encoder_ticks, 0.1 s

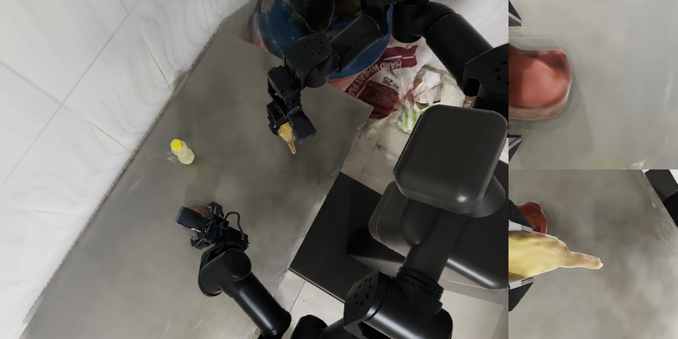R joints -63 -42 82 -109 13 7 83, 373 -91 99, -15 9 -99, 53 85 0, 45. L joints -4 34 -6 -108 79 65 52, 448 284 20, 53 5 -85, 9 -100 0, 100. Camera 282 245 1055, 10 -18 -98, -86 -50 0
1333,1567,2986,810,2193,2124,2997,45,2000,2431,1975,815,2948,2783,2643,100

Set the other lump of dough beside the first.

1333,1541,2984,821,2189,2092,2989,43,2000,2431,1974,813,2948,2782,2645,66
